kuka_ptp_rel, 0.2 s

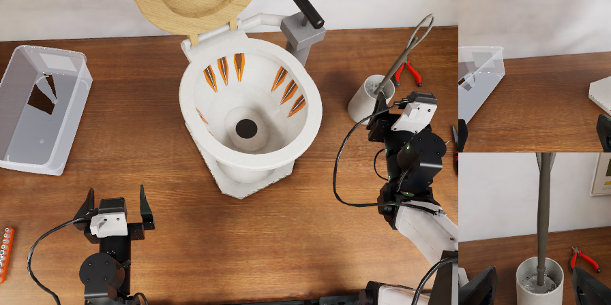R joints -10 80 28 45 -1 1, 409 -319 208, 98 -16 -13, -16 -99 -2, 56. L joints 0 -1 1 -6 -3 4, 245 257 169, 99 6 -12, 5 -100 -7, 94. Camera 21 54 901, 38 -3 -92, -5 -100 1

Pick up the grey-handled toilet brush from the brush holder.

R: PTP_REL {A1 0.19, A2 0.16, A3 0.13, A4 0.26, A5 0.40, A6 -0.18}
R: GRIP(55.4)
